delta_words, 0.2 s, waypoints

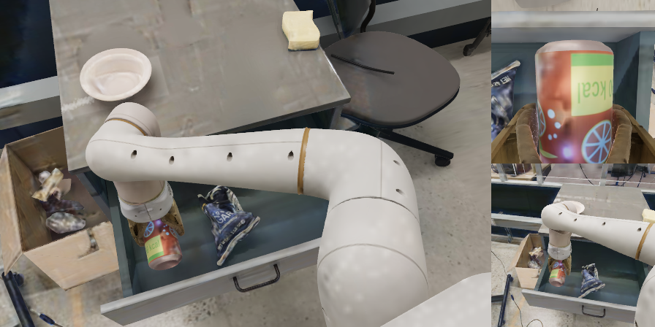R -171 770 296, 6 98 -19, -96 0 -29, 68. Camera 682, 0 86 52, 100 0 0

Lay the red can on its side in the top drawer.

R left 5 down 95 tipnear 1 tipright 1 close 6
